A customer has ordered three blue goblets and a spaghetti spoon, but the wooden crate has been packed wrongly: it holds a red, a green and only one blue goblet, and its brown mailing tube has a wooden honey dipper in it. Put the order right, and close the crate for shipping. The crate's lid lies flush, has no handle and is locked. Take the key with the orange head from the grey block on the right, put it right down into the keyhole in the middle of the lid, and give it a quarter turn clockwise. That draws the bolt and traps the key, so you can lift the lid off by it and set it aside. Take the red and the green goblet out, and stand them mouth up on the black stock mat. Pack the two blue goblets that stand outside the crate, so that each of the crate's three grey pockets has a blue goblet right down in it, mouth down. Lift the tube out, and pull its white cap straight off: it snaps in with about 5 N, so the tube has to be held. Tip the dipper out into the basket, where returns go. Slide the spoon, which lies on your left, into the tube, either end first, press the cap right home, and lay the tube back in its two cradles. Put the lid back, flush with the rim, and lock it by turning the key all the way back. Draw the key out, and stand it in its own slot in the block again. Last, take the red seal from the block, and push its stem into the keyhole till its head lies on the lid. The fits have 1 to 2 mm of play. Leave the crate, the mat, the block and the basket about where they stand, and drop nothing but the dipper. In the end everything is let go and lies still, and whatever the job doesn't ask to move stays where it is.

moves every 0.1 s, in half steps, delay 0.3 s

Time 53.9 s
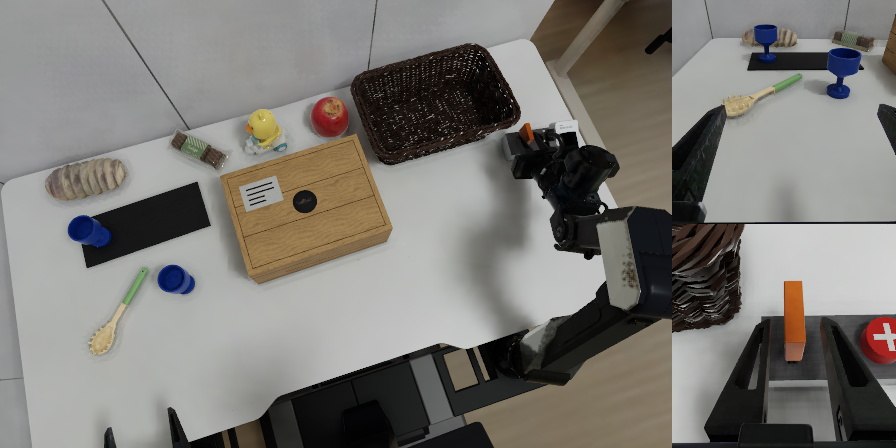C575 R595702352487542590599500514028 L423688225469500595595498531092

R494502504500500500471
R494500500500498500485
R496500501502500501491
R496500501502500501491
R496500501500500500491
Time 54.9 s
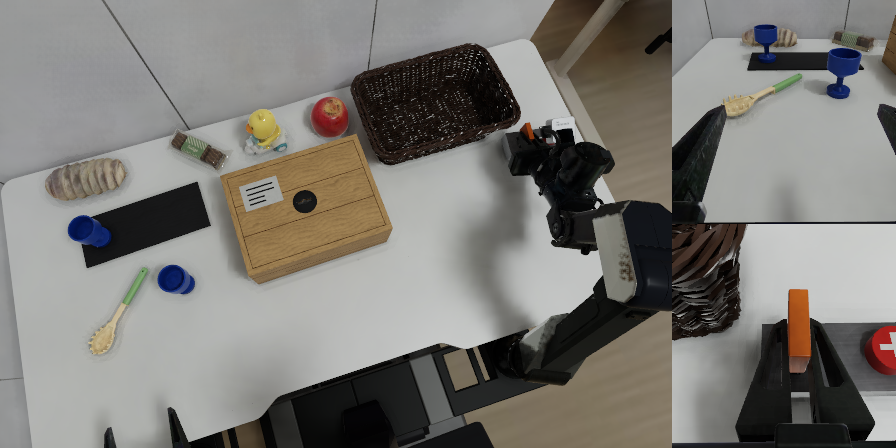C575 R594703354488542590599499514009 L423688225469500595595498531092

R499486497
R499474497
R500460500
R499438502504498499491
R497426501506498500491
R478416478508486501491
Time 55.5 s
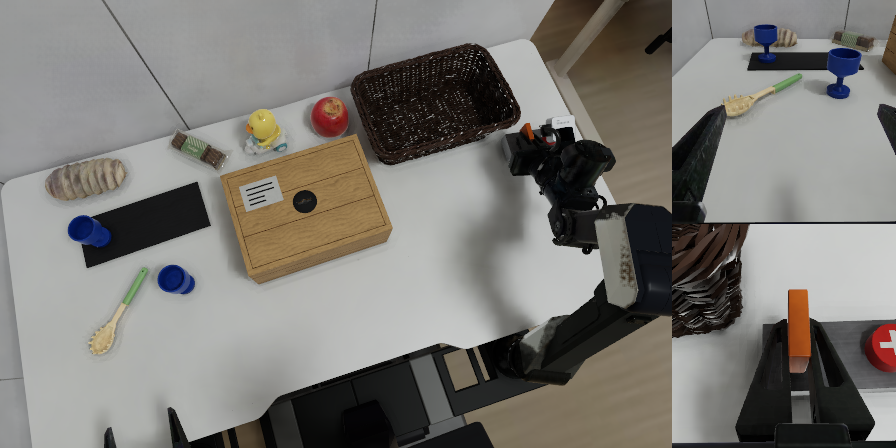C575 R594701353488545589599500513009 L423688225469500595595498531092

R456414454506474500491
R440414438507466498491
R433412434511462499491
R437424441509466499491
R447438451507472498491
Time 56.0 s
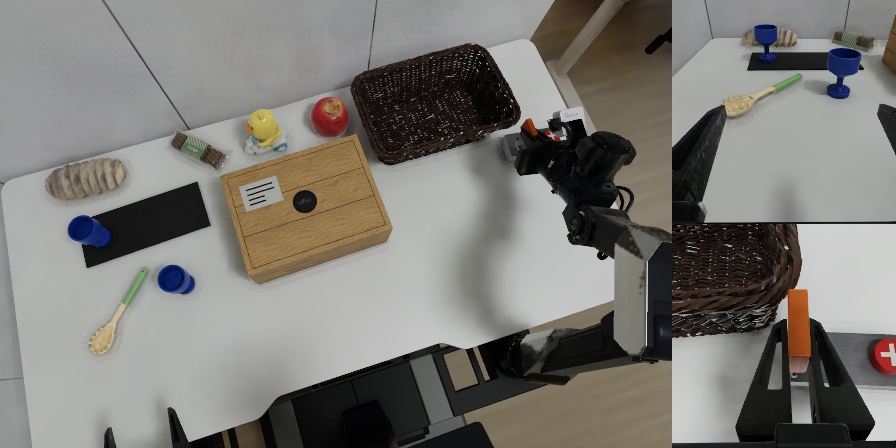C575 R586687346473545585596502529009 L423688225469500595595498531092

R450446458506474500491
R448454460506474500491
R444456460506472500491
R447460464504474499491
R446462465504472499491
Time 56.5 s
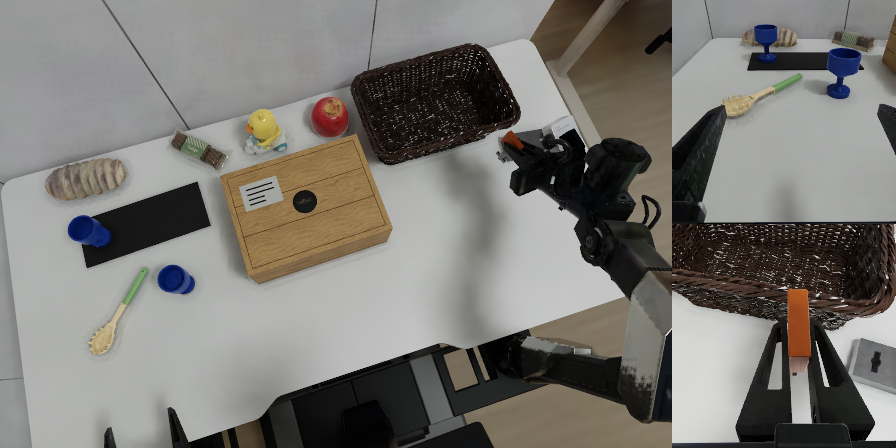C575 R572675334452544576585501553009 L423688225469500595595498531092

R440462464506470500491
R449470470504474499491
R444474471504472499491
R437476473502470501491
R446482478502474501491
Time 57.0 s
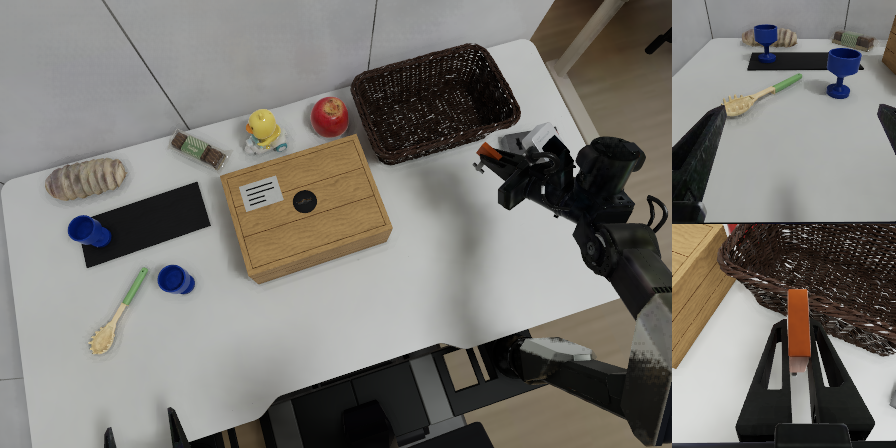C575 R558668325435543563570501572009 L423688225469500595595498531092

R443484481502474501491
R435488479500470500491
R442490483501472498491
R441494487501472498491
R433496486500470500491
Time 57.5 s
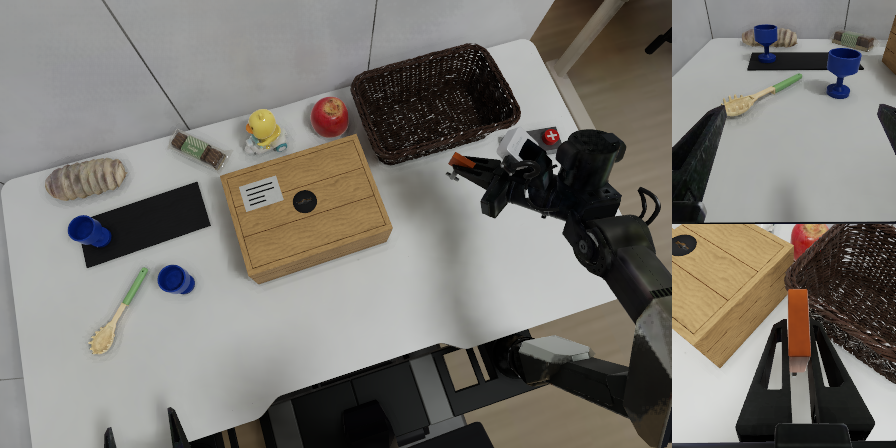C575 R543663319422542546551500586009 L423688225469500595595498531092

R441500489500474500491
R439504493500474500491
R431504492500470500491
R441506495500474500491
R439512499498474499491
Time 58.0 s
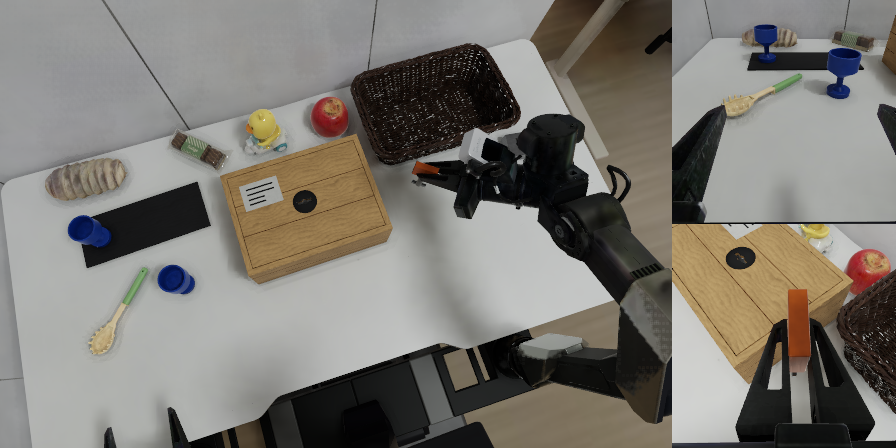C575 R529662315413542528530500595009 L423688225469500595595498531092

R430514500500470500491
R436512502500474500491
R436520504499474497491
R430520507498470499491
R434520508498474499491
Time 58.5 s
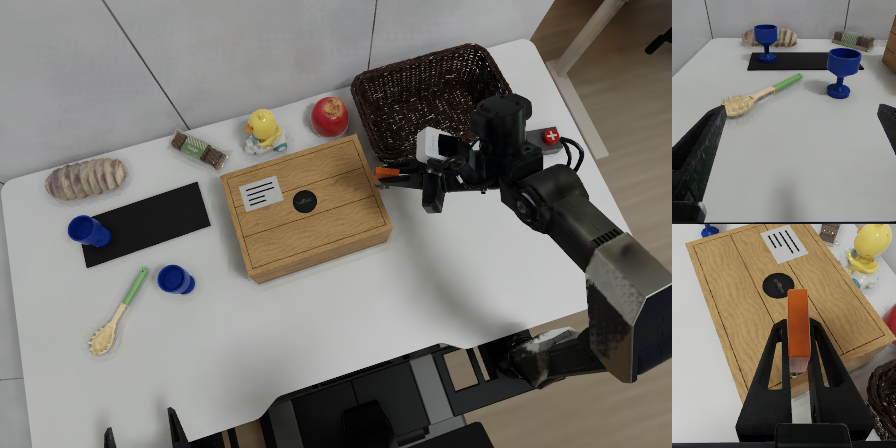C575 R514662313409541507507499600009 L423688225469500595595498531092

R434530514499476497491
R430530513498472499491
R432530514498474499491
R443536515496480499491
R454534512498484499491
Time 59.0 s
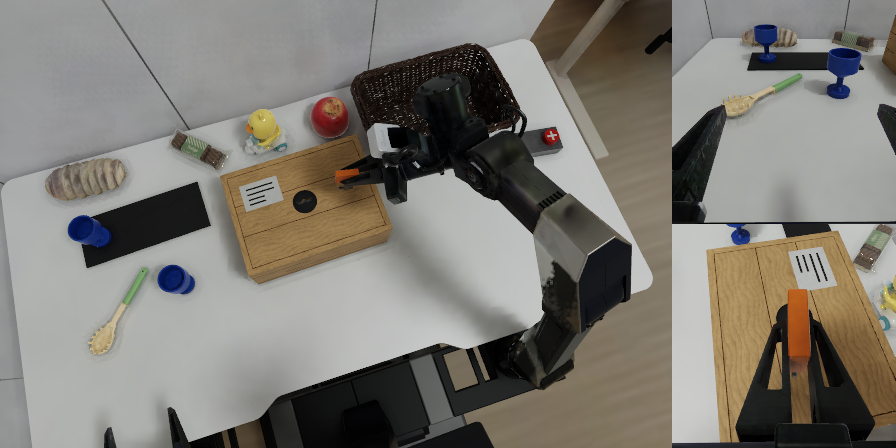C575 R498664314410541485483498598009 L423688225469500595595498531092

R463530509498488499491
R472524508498490499491
R484516505
R489514503
R492514499
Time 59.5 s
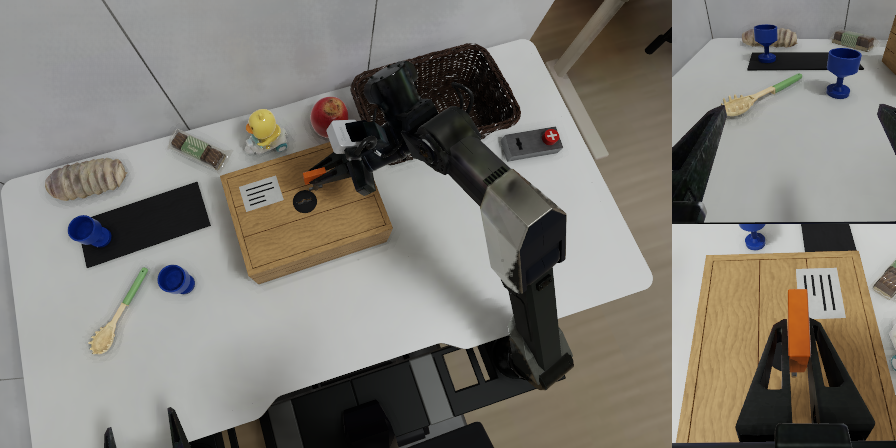C575 R488670315413542473470499595009 L423688225469500595595498531092

R493512496
R493512496
R495506496
R497502497
R497502497
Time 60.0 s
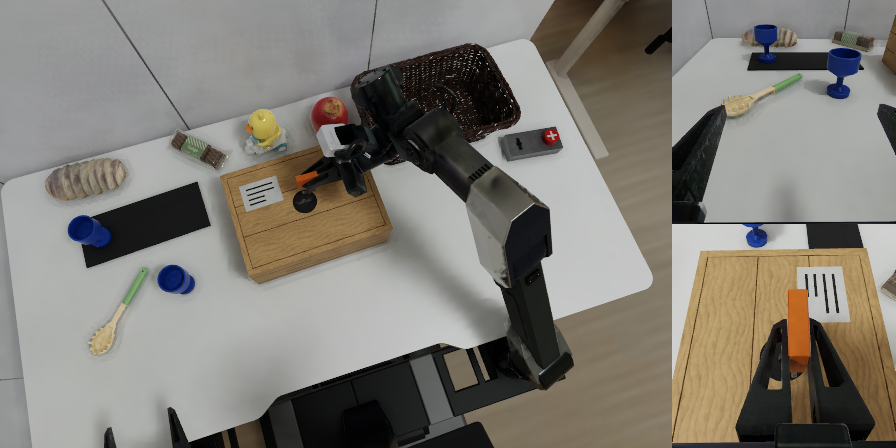C575 R485674315414541471469501595009 L423688225469500595595498531092

hold
hold
R502494501
R502496501
R501496503
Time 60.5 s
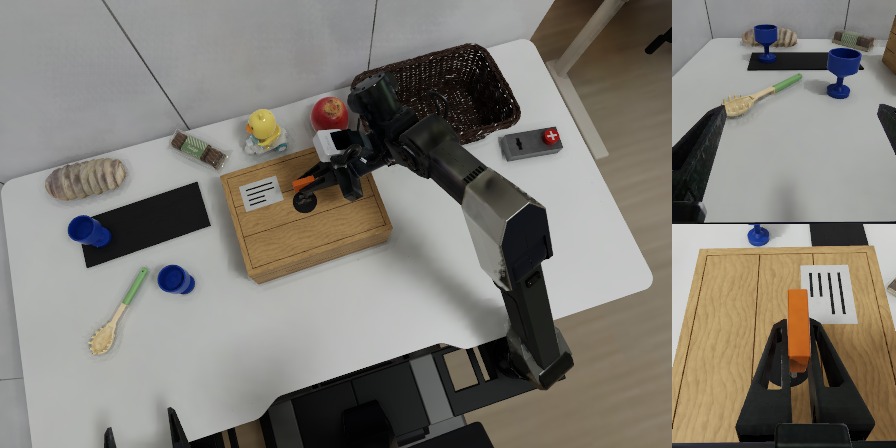C575 R484676314414541471468501595009 L423688225469500595595498531092

hold
hold
hold
hold
R499504497
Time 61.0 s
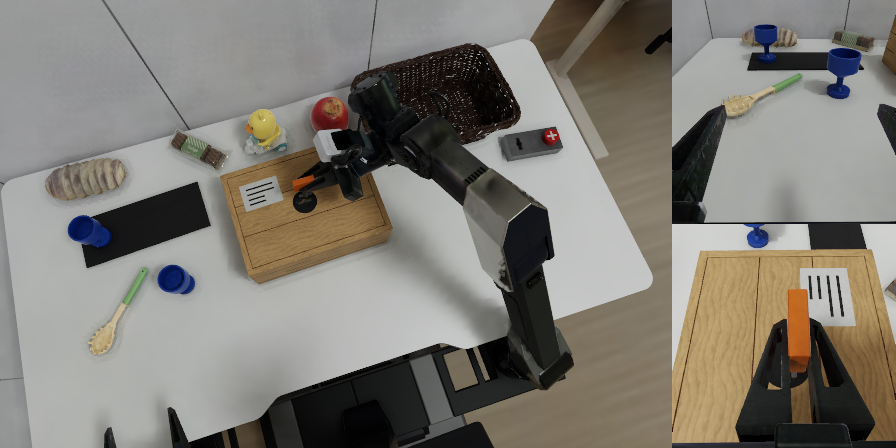C575 R484675314413541471468500595009 L423688225469500595595498531092

R498506493
R499508491
R496504488
R497502491
R498502493
R499506496
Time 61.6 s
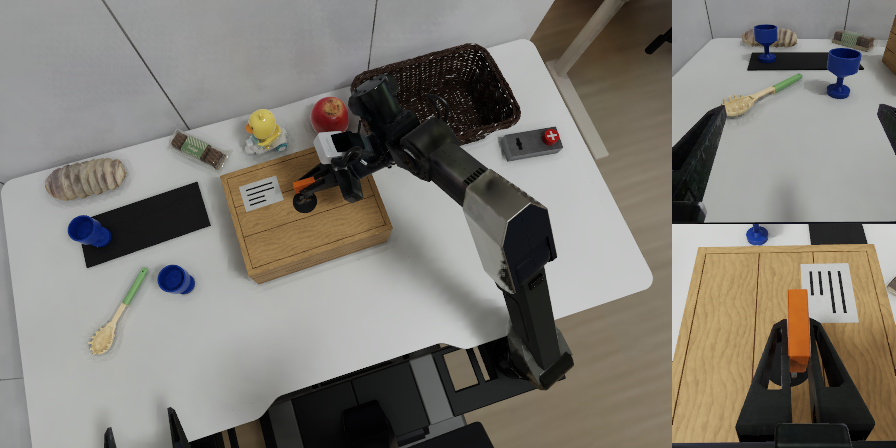C575 R484677314413541472469500595009 L423688225469500595595498531092

R499510496
R499512496
R497510497
R497510497
R499512496
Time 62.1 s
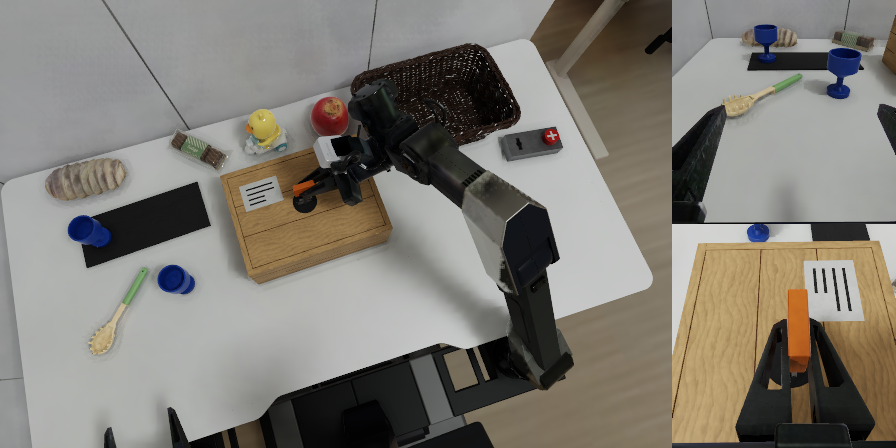C575 R484678313413541472469499595009 L423688225469500595595498531092

R499510496
R499508496
R499506497
R497506497
R497508497
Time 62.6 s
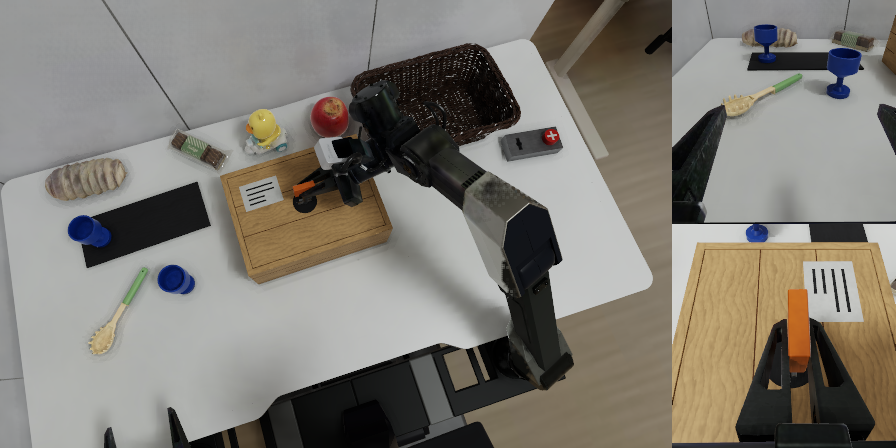C575 R484678313413540472469498595009 L423688225469500595595498531092

R497508497
R497506497
R499506497
R500504500
hold
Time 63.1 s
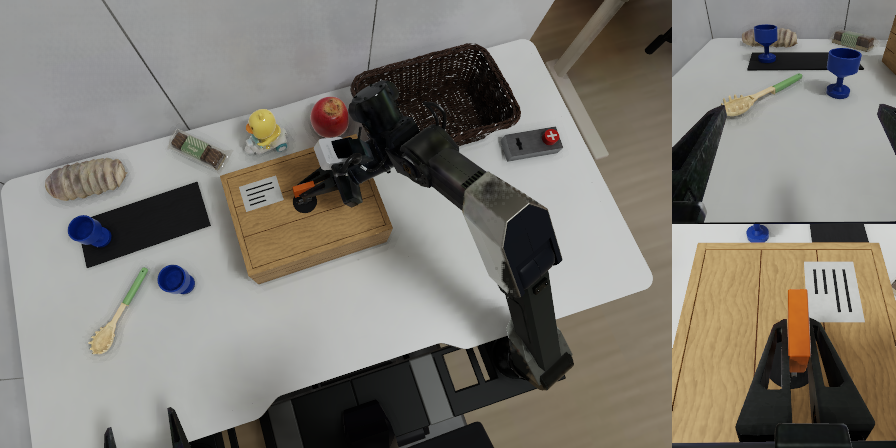C575 R484679313413541472469499595009 L423688225469500595595498531092

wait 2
R502500501
R502504501
R502508501
R500512500
R500510500
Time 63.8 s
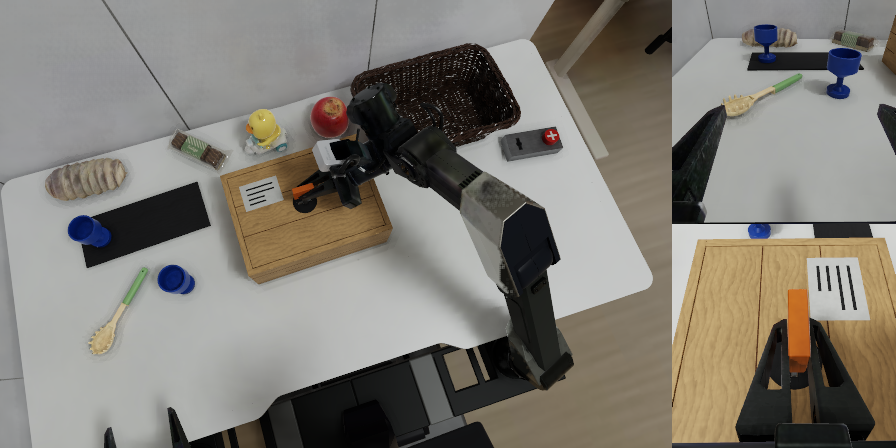C575 R484680312414541471468500595009 L423688225469500595595498531092

R500508500500510500491
R499508502500518500491
R503504499504528499491
R502500501504536499491
R503500499504538499491
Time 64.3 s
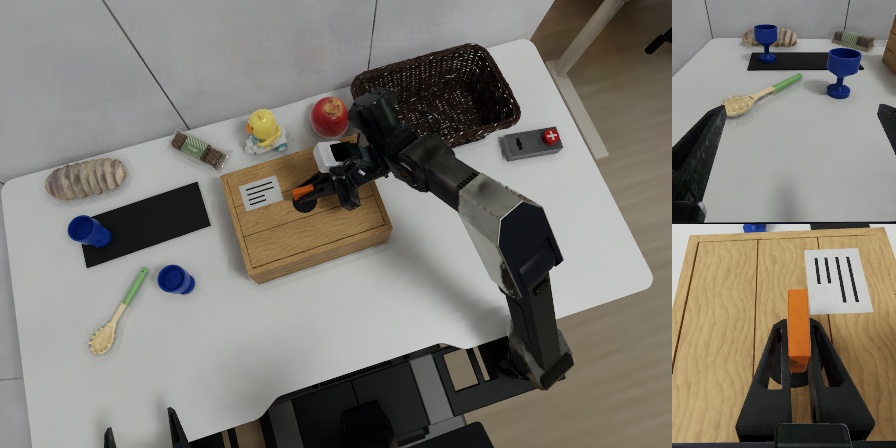C575 R484682313412541476475501597009 L423688225469500595595498531092

R504500499504538501491
R504500499503538499491
R504500499503540499491
R504500499503540499491
R504500499503538499491
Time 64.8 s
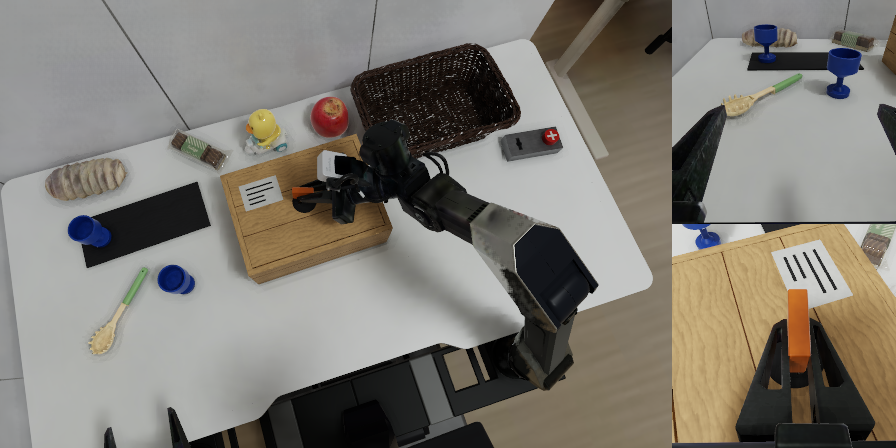C575 R484682313409540507508500600009 L423688225469500595595498531092

R503500499502538501491
R504500499502538501491
R503500499503538499491
R503500499501538498491
R503502499501538498491
